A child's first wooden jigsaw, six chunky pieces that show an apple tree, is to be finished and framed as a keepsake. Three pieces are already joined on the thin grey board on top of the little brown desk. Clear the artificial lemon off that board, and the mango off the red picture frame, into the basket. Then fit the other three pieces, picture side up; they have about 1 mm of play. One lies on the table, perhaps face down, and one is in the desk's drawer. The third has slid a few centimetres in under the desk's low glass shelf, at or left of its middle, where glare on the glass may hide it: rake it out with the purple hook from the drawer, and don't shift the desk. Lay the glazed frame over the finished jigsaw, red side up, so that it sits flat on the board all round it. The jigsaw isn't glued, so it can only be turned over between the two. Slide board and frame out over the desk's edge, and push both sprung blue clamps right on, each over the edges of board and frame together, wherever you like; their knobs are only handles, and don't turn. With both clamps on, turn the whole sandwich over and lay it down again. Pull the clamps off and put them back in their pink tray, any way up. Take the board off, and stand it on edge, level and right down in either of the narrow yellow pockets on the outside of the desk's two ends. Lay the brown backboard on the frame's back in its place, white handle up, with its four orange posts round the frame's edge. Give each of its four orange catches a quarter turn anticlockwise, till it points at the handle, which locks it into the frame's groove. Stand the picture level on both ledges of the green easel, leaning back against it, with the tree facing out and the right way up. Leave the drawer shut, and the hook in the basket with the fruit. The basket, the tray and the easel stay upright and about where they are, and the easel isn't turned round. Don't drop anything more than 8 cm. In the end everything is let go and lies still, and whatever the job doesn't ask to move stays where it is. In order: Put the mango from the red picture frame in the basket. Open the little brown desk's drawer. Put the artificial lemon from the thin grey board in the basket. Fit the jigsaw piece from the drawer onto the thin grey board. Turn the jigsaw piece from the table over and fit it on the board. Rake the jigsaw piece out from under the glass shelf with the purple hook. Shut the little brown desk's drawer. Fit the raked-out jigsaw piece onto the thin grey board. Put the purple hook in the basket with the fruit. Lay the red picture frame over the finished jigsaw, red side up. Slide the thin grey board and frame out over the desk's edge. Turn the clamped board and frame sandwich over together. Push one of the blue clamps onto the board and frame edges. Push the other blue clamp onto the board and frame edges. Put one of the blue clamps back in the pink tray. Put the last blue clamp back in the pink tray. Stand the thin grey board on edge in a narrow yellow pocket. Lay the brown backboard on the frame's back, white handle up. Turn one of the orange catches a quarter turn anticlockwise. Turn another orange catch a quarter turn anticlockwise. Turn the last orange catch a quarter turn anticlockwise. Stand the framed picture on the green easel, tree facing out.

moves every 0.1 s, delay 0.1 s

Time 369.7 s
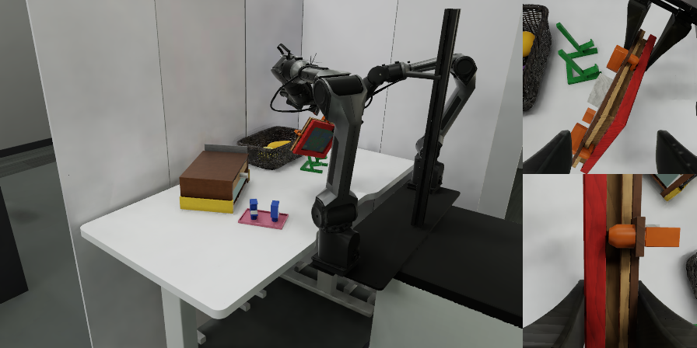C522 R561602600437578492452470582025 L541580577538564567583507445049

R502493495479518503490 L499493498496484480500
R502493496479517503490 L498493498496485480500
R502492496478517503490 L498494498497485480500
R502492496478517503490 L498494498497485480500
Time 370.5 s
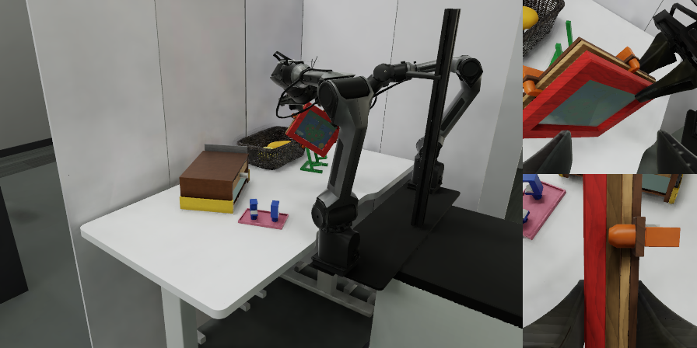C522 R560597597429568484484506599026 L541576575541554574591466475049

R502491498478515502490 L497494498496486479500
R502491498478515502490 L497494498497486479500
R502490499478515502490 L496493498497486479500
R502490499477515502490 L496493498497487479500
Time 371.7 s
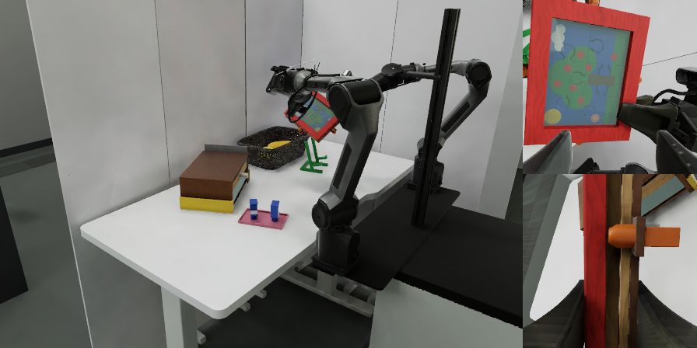C522 R559585596414547480525572564026 L539570573538537585545412518049

R503490502476512502490 L494495497497489478500
R504490502476511502490 L494495497497489478500
R504490502476511502490 L494495497497489478500
R504490502476510502490 L494495497497490478500
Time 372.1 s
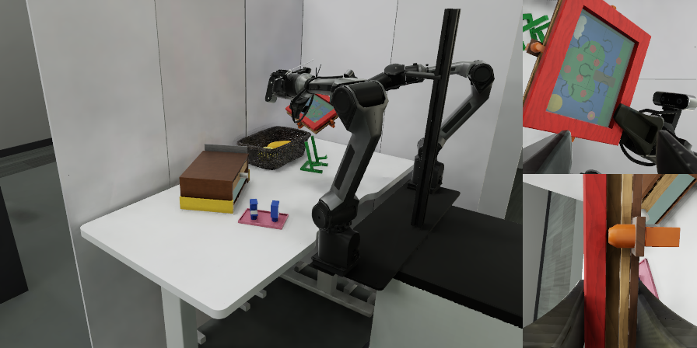C522 R559582597410540482530587540026 L538568571536531588519405526049

R505490503476510503490 L494495497497490478500
R505490503476509503490 L494495496497490478500
R505491502476509503490 L494495496497490478500
R505490502476509503490 L493496496498490478500
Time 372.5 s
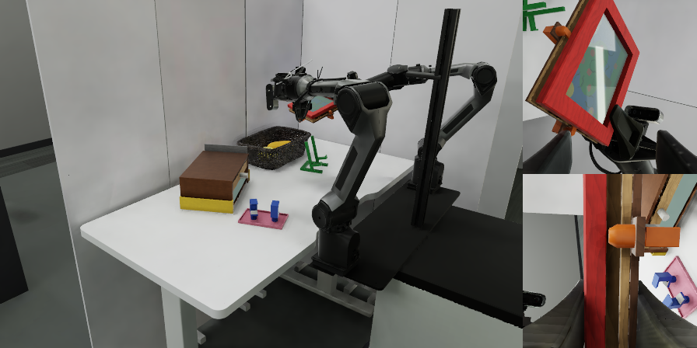C522 R560578598407532484530594512026 L537567570533526591492405531049

R505492502477508502490 L496499498498494485500
R505492502479507502490 L500502499498498493500
R505494500483504502490 L501503500499501498500
R505495500483504502490 L501503500
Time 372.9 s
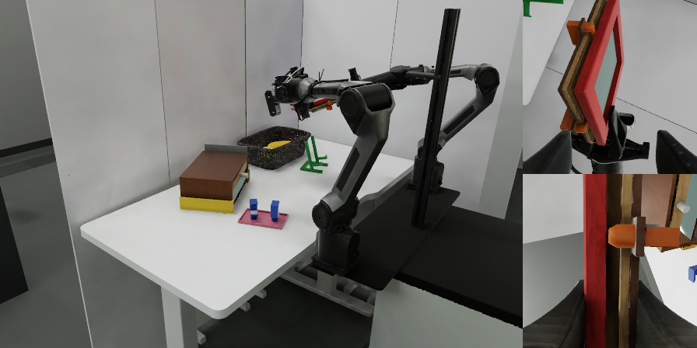C522 R560575600404526488528595489026 L536566570531524592475408532049

R505495500483504502490 L501503500
R505495499484503502490 L500503500
R504497498489501502490 L500502500
R504499497495499501490
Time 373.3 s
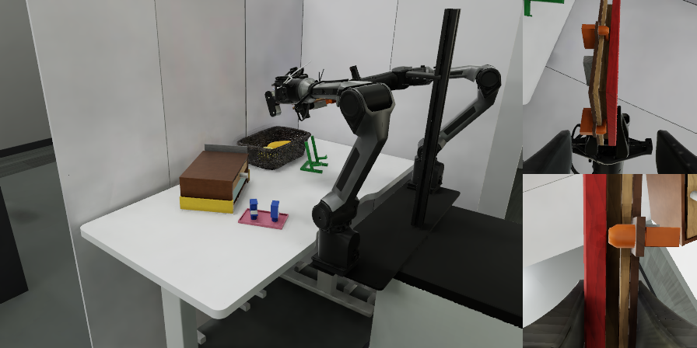C522 R561573602403522491523592469026 L536566570531524592475409532049

R503501495
R503501494
R503501494
R503501494
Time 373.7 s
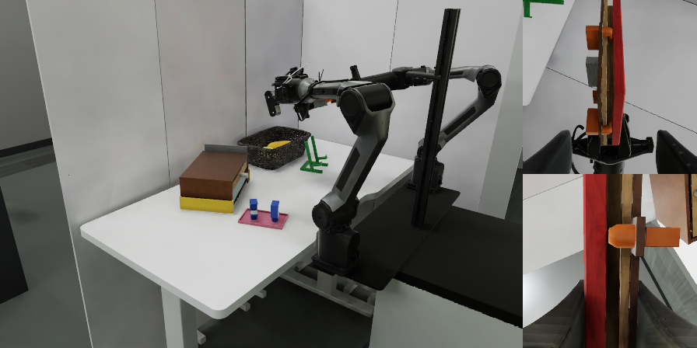C522 R561572602403521492522591466026 L536566570531524592475408532049

R502501495
R501501495
R501501495
R501501497
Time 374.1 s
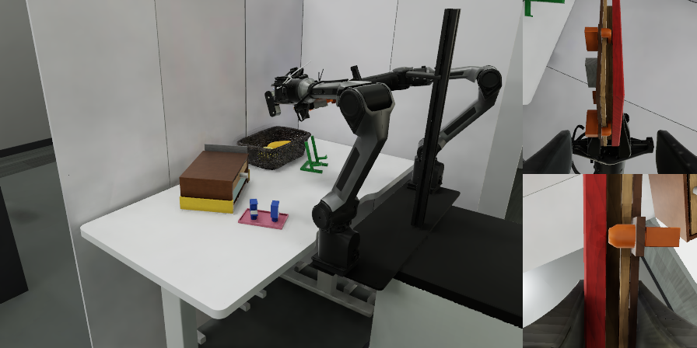C522 R562573602403521490523591466026 L536566570532524592476408532049

hold
hold
hold
hold
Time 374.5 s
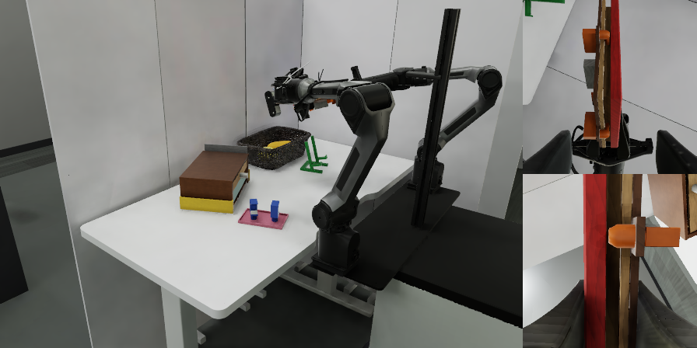C522 R562573601403521490523591466026 L536566570532524592476408532049

L507504513499501501500
L515508525
L514507525
L510504527
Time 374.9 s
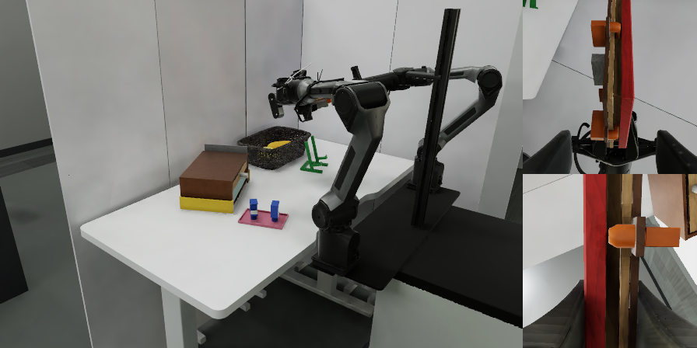C522 R562573601403521490523591466026 L540569573535526590476409535049

L509501527501498502500
L509501526
L506500523
L504499520
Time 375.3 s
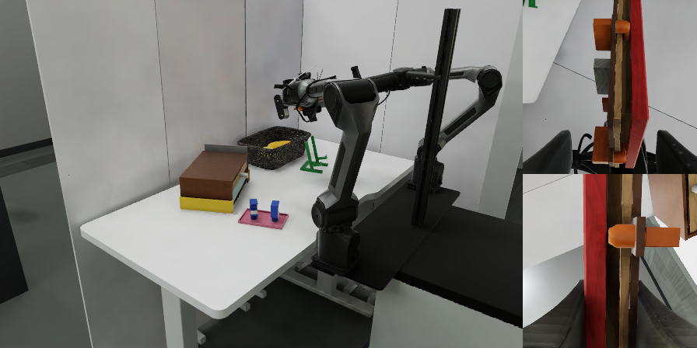C522 R562573601403521490523591466026 L544572581535527590477410536049

L503497517
L501496512
L501495510
L501495510
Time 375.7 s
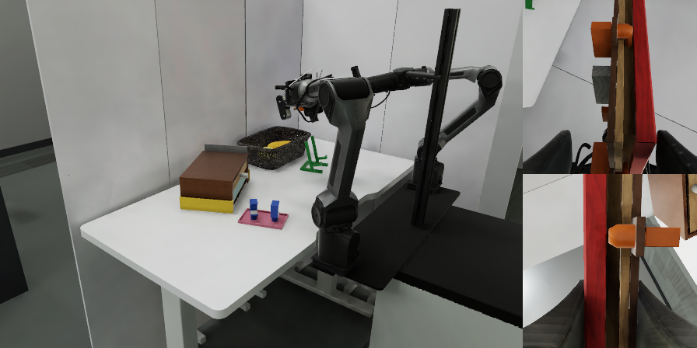C522 R562573601403521490523591466026 L545574585534527590477410536049

L502496511
L502496511
L501496511
L500495509
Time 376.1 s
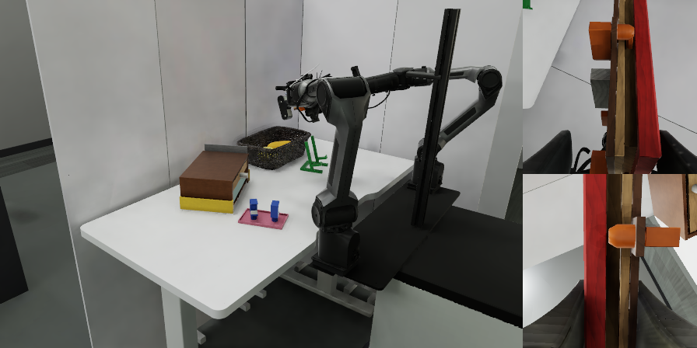C522 R562573601403521490523591466026 L546575588534527590477410536049

L500494506
L499493504
L499493503
L499494502
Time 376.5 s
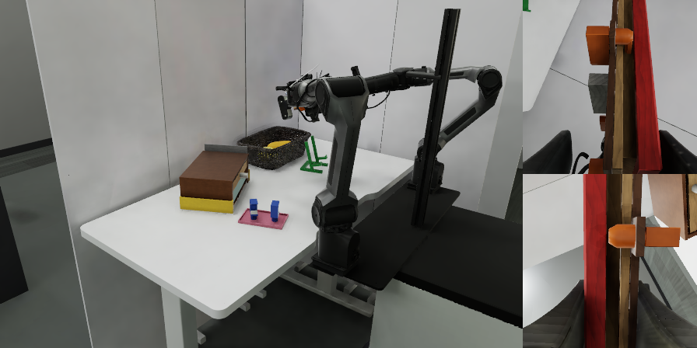C522 R562573601403521490523591466026 L546575589533527590477410536049

L499494502
L499495502
L499496501
L500498500
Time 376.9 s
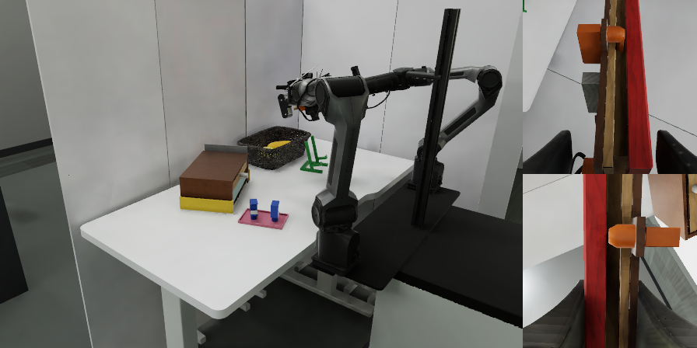C522 R562573601403521490523591466026 L546574590533526591477409535049

hold
hold
hold
L500499500500501500460
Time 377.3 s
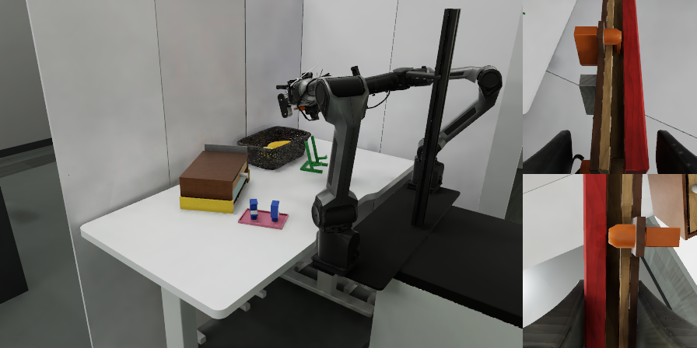C522 R562573601403521490523591466026 L546574590532526591477409534049

L500499500500501500460
L500500500500501500464
L500501499500501500475
L501501499500501500475
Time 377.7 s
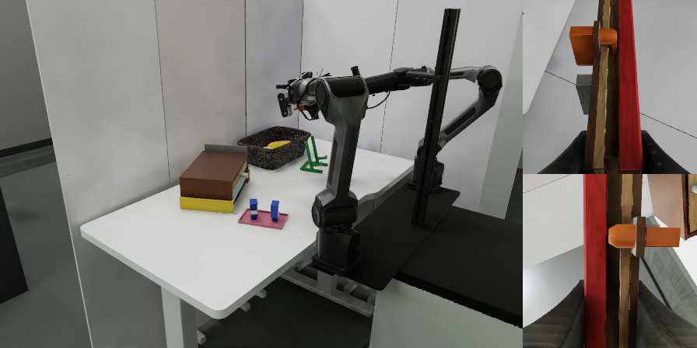C522 R562573601403521490523591466026 L546573590532526591477409534026

L501501499500501500475
hold
hold
hold
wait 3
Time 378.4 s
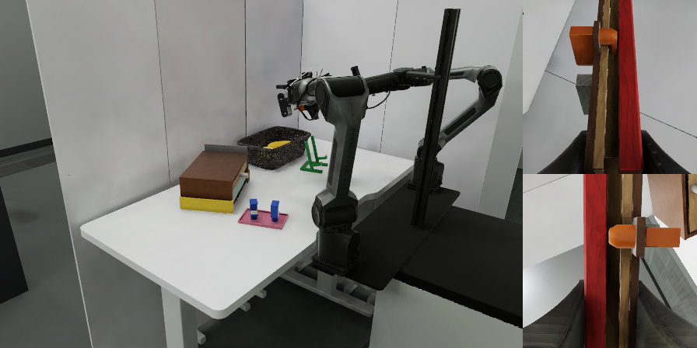C522 R562573601403521489523591467026 L546573590532526591477409534026

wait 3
R500499500499501500525
R500499500499501500525
R500500501499500500521
R499503501 L498496501
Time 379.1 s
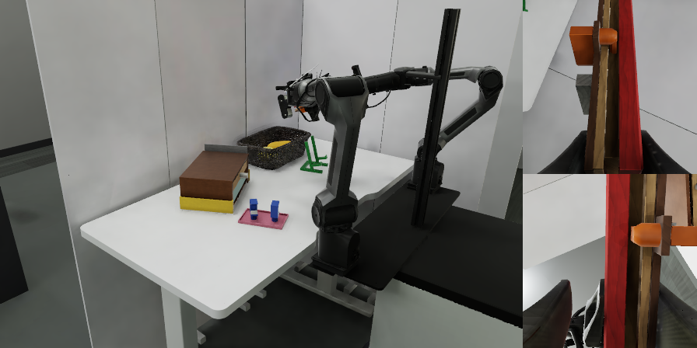C522 R562572601402520490522591466048 L547575590534527590478409535026

R499503499 L498495501
R499503500 L498495501
R499503500 L498496501
R514502499500499498500 L498496501
R529501498500497498500 L498496501
R527501498500498498500 L498496501
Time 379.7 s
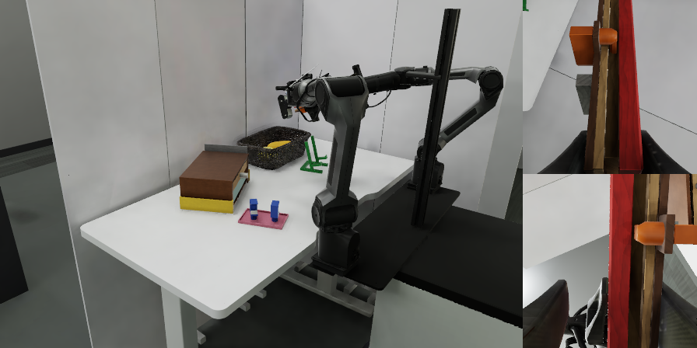C522 R564571601402519489522591465050 L547574590534527590478409535025

R530498498501498498500 L498497501
R533495500502499498500 L499498501
R527498500502499498500 L500497500
R519503495506494492500 L501497500
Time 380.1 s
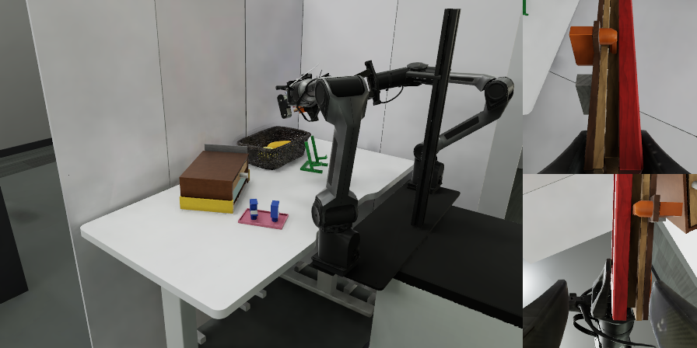C522 R574568602402519489521592467050 L546575590533527591478409535025

R513508494510492487500 L501497500
R509511496514491484500 L501497500
R507514495515491482500 L501498500
R506515500516492482500
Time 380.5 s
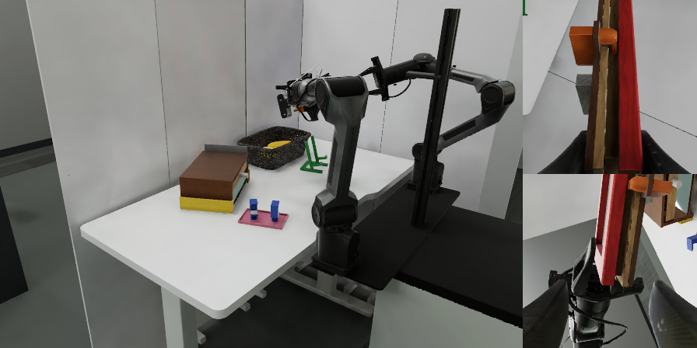C522 R579566600405527484530593479050 L546574590533527591478409535025

R506516505517494483500
R503518513520497485500
R501519520522499488500
R501524521522498488500 L503499500502503507490
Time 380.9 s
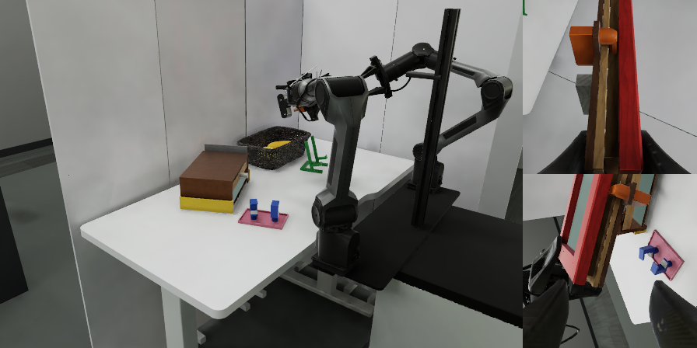C522 R581569600413547485547588504050 L546574590533527591478409535025

R502528521522497487500 L504499501504507514490
R503530519522496487500 L505498502505510521490
R503529518522495487500 L505500502505512524490
R503526519523494488500 L505504502505512525490
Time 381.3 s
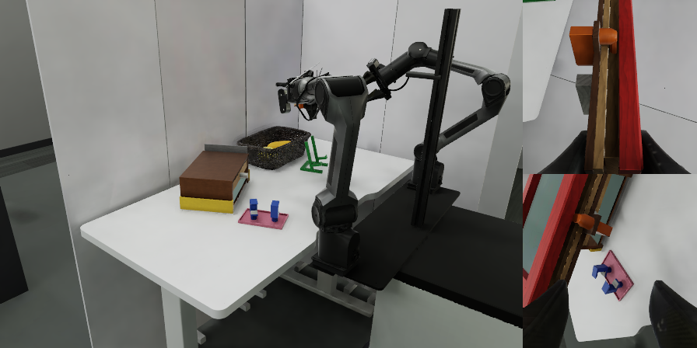C522 R582576605420560494557578526050 L547572591534527590492405531025

R503524519523494489500 L505505501505512525490
R502522519523493489500 L503506502505511525490
R502520519523493490500 L502506503505511525490
R501519520523493490500 L502507505505512525490
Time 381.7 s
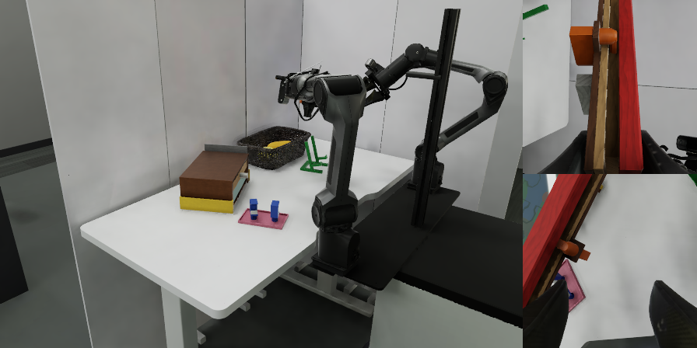C522 R584581610427568504561563548050 L548572591538530587519405524025

R500517520523492490500 L502509506505512525490
R499515519523492491500 L502510509505512525490
R498512518524491491500 L501512511505512525490
R497510518524491492500 L501514516505512525490
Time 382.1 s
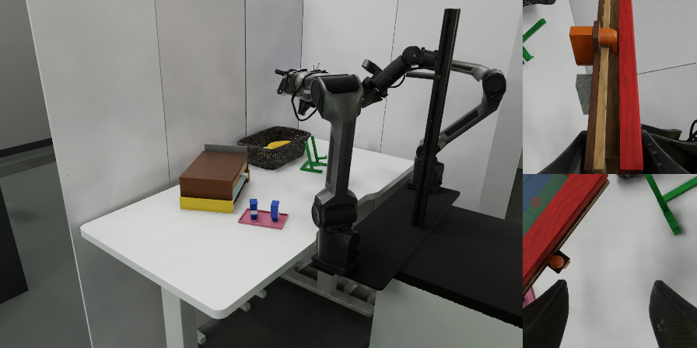C522 R584584614433573514561544566050 L549573594541535584545412514025

R496509518524491492500 L500517520505512525490
R495506517523490493500 L500522528504512524490
R494504516523490493500 L499525534504512524490
R494504511517492495500 L498520525503508517490
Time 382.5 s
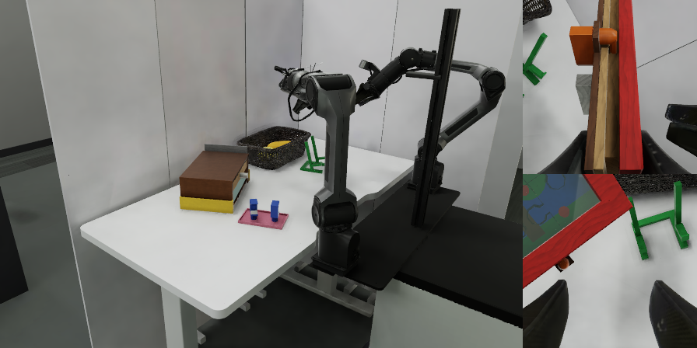C522 R583585619436573525556522580050 L550578601543540581566425501025

R494504510517493495500 L500523525503508516490
R493503510518492495500 L501524527504509517490
R493504509515493496500 L501520524504508515490
R497505507509496497500 L500525525504508516490
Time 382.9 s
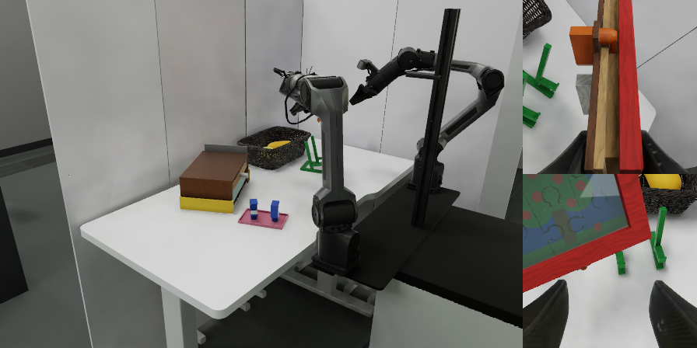C522 R582584622437571532550505587050 L551585609545545577577437491025

R500506504503499498500 L500527528504509518490
R501506502 L500523524504507516490
R501506502 L501526524504508516490
R501506502 L501529525505509517490
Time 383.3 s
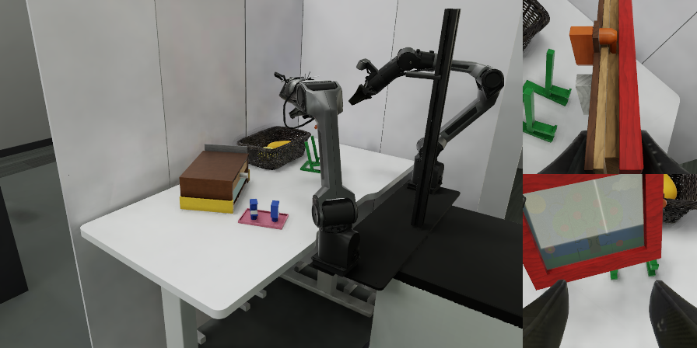C522 R582584622437570533548501588050 L552593617547549574584450480025

R501506502 L500524523505507515490
R501507502 L499528523505507515490
R500506502 L499529525505507515490
R500503501 L498526524505507514490
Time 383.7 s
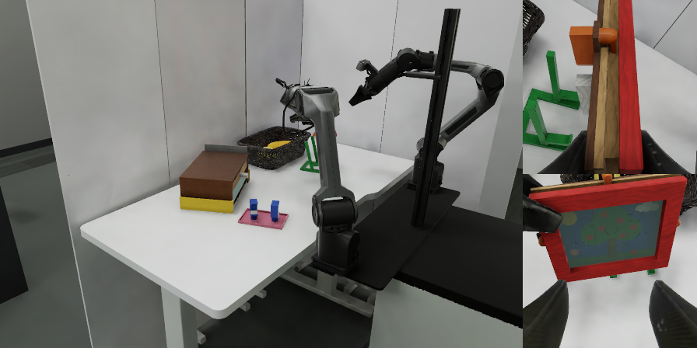C522 R582585622438571533548501588050 L554602624548553570587463469025

L494523523503504511490
L490518521502501507490
L488514519502500504490
L490509513
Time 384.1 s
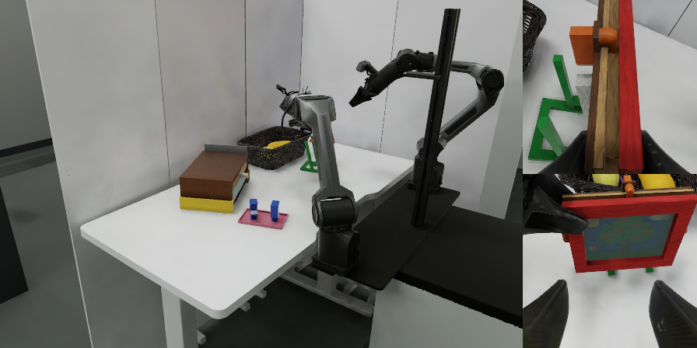C522 R582585623438571534548500588050 L554610631547555569588472462025

L490507510
L490506509
L489505509
L489505508
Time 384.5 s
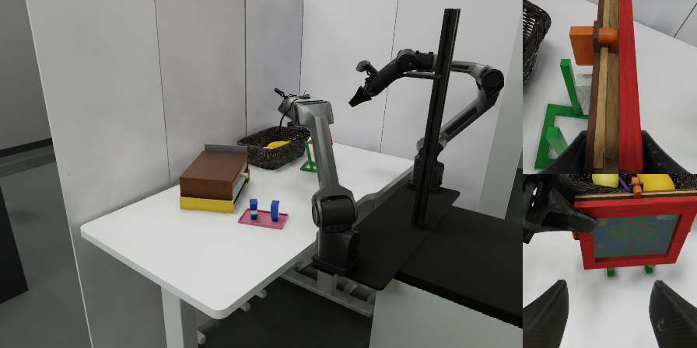C522 R582585623438570534548499588050 L553613634547555569588473461025

L489505508
L489505507
L490505507
L490504505
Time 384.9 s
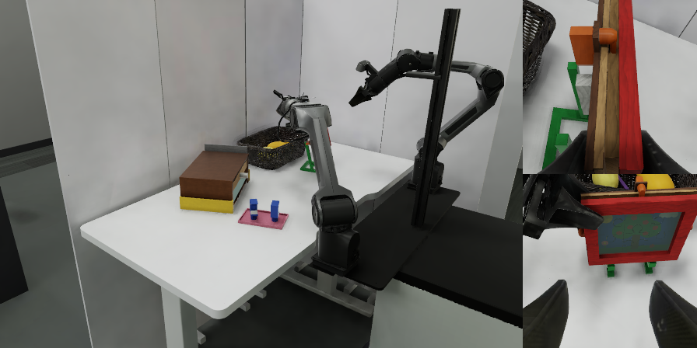C522 R582585623438570534548500588050 L552615637547555569588474461025

L492502503
L492500501
L493499501
L493499501
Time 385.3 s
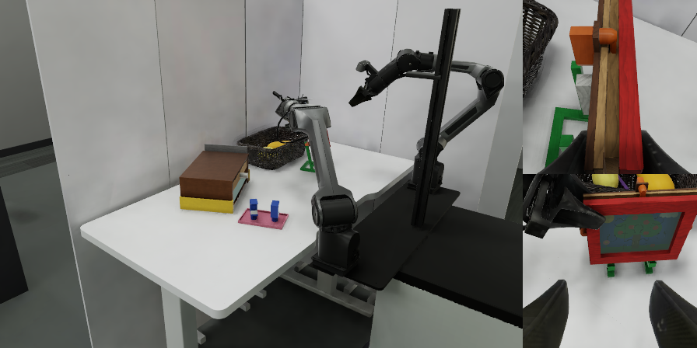C522 R582585623438570534548500588050 L551616638547555569588474461025

L493499501
L493499501
L495499501
L497499501
